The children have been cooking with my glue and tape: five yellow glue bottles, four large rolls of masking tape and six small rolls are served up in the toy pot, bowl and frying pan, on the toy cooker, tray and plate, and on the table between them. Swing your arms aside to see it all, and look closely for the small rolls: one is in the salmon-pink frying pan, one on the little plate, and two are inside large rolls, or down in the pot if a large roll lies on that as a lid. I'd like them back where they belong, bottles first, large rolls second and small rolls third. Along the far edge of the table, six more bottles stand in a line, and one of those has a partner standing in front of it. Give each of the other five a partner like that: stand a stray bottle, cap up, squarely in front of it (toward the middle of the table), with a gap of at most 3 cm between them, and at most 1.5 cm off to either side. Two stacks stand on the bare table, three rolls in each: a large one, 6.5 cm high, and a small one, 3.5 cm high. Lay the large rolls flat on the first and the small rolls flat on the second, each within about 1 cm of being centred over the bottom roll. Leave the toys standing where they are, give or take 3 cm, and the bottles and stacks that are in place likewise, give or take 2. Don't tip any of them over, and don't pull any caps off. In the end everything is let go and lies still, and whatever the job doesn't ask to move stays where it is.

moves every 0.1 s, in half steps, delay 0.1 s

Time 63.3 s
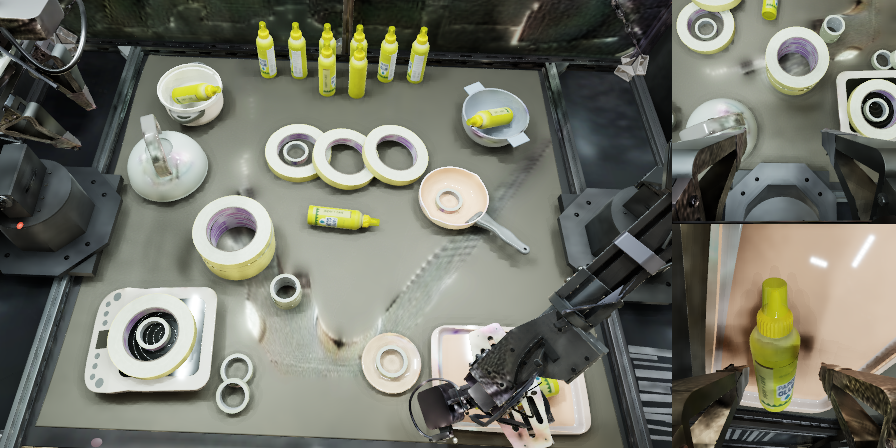C562 R569678275542590512527500404054 L426617344552585493503506600056

R492508498498504504500
R494502500
hold
hold
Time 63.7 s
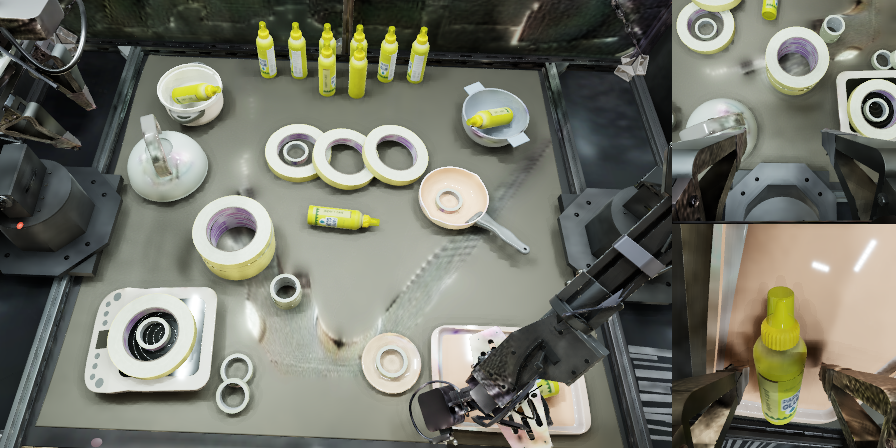C562 R569679275541591511527500404054 L426617344552585493503506600056

R498500500500504500465
R496500502500504500465
R496498502500502500478
R496498502500502502490
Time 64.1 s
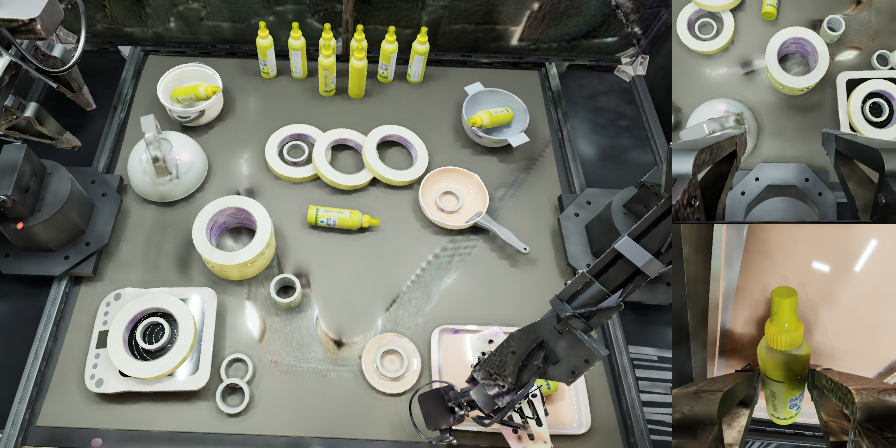C562 R569679275541591511526500403030 L426617344552585493503506600056

R496498502500502502490
R498498502500500500490
R494464498498502504490
R486430497496502506490
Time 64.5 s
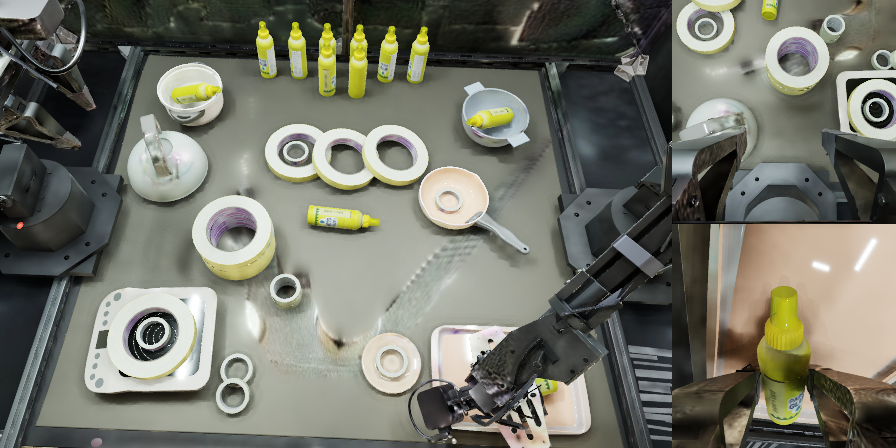C562 R569677275541590511525500403030 L426617344552585493503506600056

R483414529505508514490
R483418559515516519490
R475430603528526535490
R468440636536534544490
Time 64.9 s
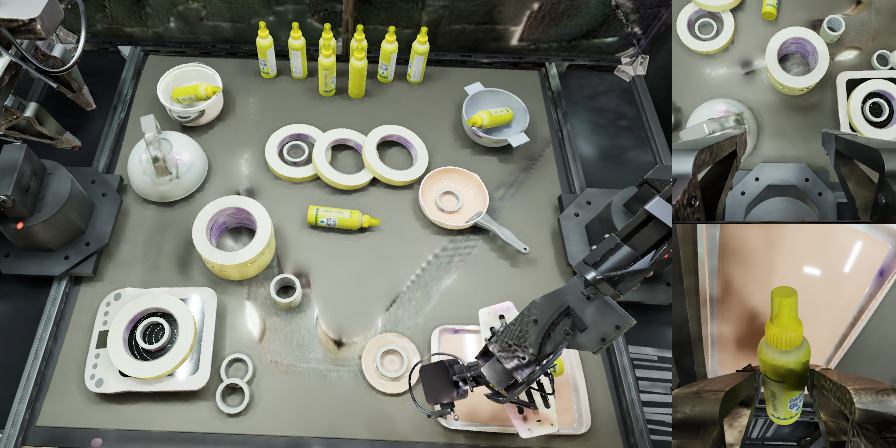C562 R565664287529594517512514402030 L426617344552585493503506600056

R461454654540540552490
R459464658540542554490
R457472658540542554490
R459476660540542554490
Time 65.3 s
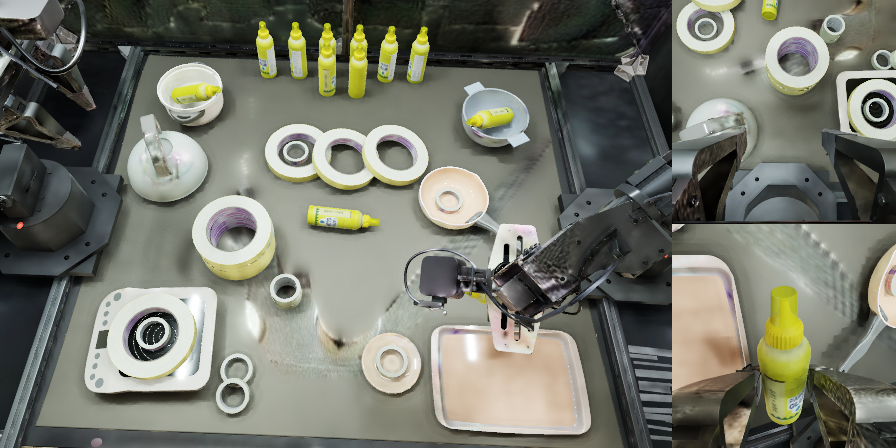C562 R558658311508594533481534408029 L426617344552585493503506600056

R459482662540542552490
R459486662540542550490
R461496662540540542490
R461504662542538538490
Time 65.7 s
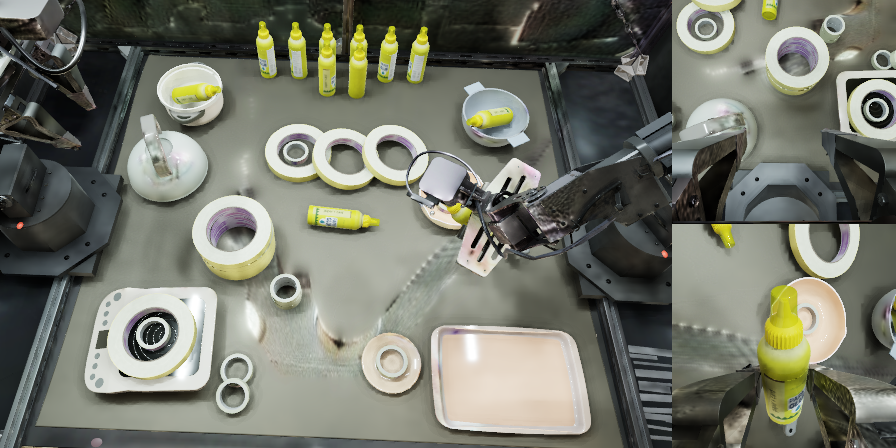C562 R550655343492582557441542431029 L426617344552585493503506600056

R457500662538538538490
R453496660536534538490
R447492662534532541490
R445492661532530539490
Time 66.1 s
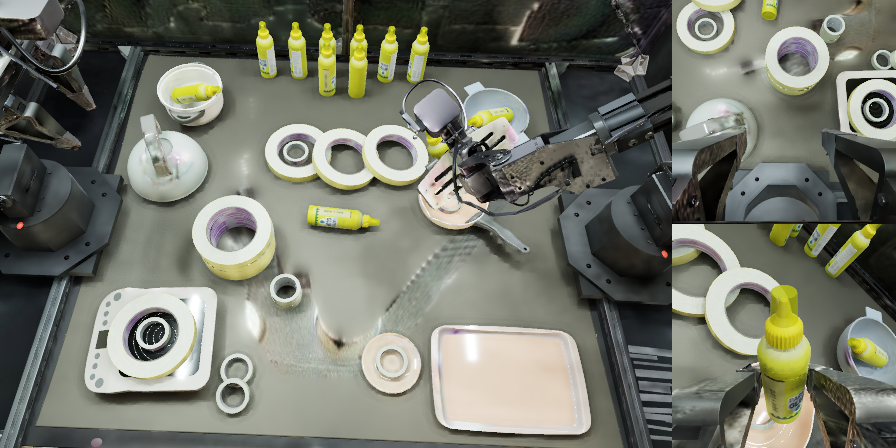C562 R543655372490566574417535457029 L426617344552585493503506600056

R443494661530524539490
R445496661528520539490
R449504660524516537490
R451508660522514537490
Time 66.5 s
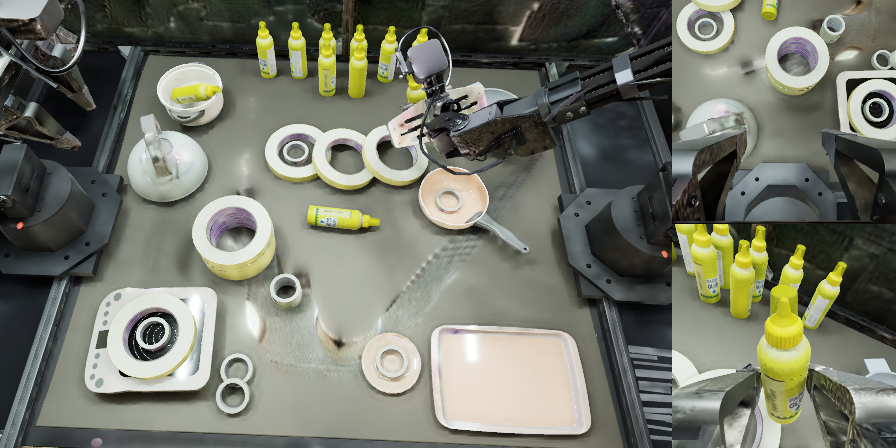C562 R536656397488554584406520474029 L426617344552585493503506600056

R452514648519510533490
R458520634515506531490
R464528586511500522490
R472534545507496512490
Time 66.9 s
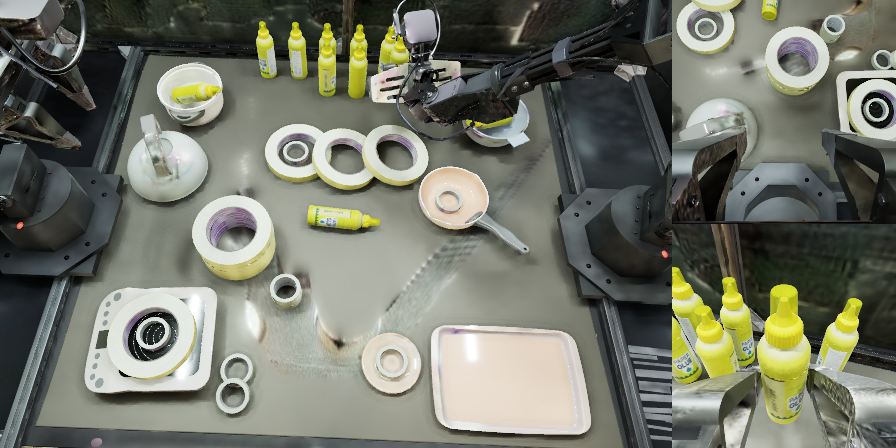C562 R531661420485544588402503482029 L426617344552585493503506600056

R479520515506494504490
R482504505504494502490
R484494501
R486492501
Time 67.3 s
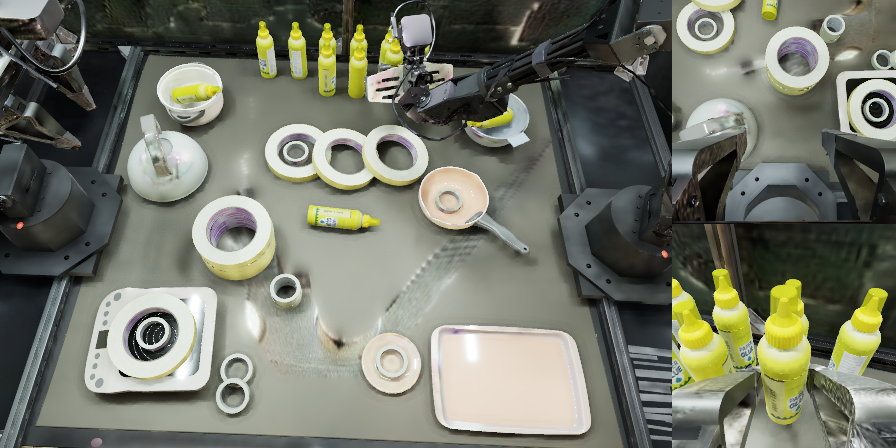C562 R530665421483543588402502480029 L426617344552585493503506600056

R488490501
R490492500
R490492500
R492494500
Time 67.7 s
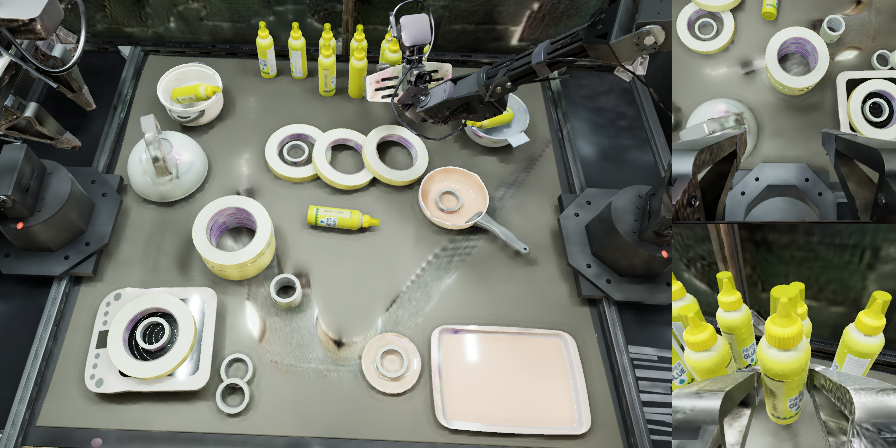C562 R529664422482543589402502480029 L426617344552585493503506600056

R496498500
hold
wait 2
R498522500
R496542502
